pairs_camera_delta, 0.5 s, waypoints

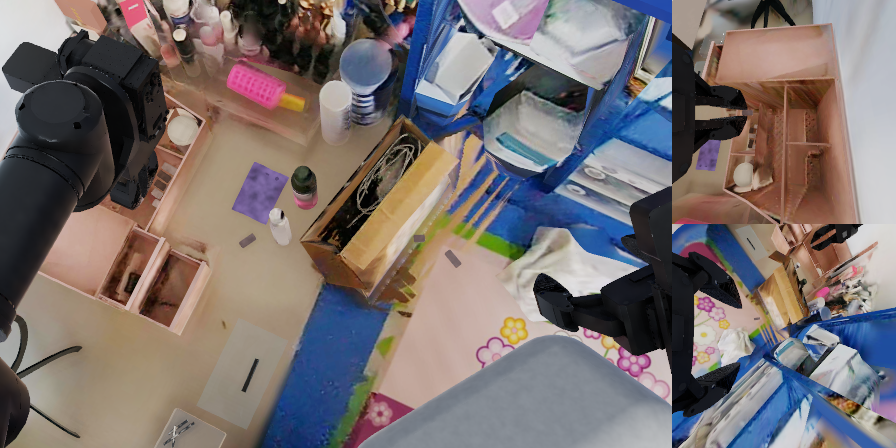R 257 34 919, -24 -29 93, 91 -39 11, 92. L -246 -35 1081, -11 45 89, 40 -80 45, 9. Camera 1138, 0 -22 -97

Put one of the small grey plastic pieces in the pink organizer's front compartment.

L: position x=+2 y=+5 z=+22 rotation rx=+0.0 ry=+0.1 rz=+0.1 grip=-9
